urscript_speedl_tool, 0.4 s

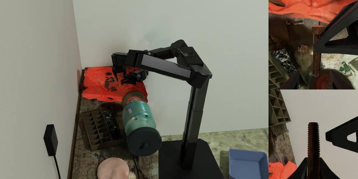R -84 995 1558, -85 2 -53, -17 -96 24, 16. L -96 954 1526, 14 98 -16, 98 -12 15, 44. Camera 1177, 0 56 83, 100 0 0

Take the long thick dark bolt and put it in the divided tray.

speedl(in_tool([0.000, 0.000, 0.000, 0.00, 0.00, 0.00]), a=5) # right
rq_move(255) # right
speedl(in_tool([0.002, 0.000, 0.055, 0.01, -0.02, 0.02]), a=5) # left
rq_move(143) # left
